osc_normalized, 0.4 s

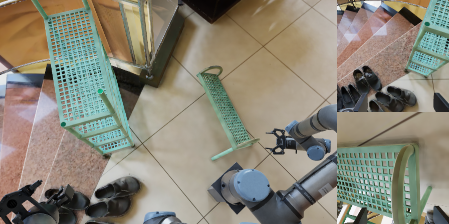R 36 -625 161, 70 48 -53, -69 65 -31, 88. L 375 290 864, 49 0 -87, -2 -100 -1, 88. Camera 158 38 1580, 26 -22 -94, -65 -76 0

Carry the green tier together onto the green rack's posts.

[0.072, 0.052, -0.059, 0.000, 0.000, 0.000, -1.00, 0.000, 0.000, 0.000, 0.000, 0.000, 0.000, -1.00]
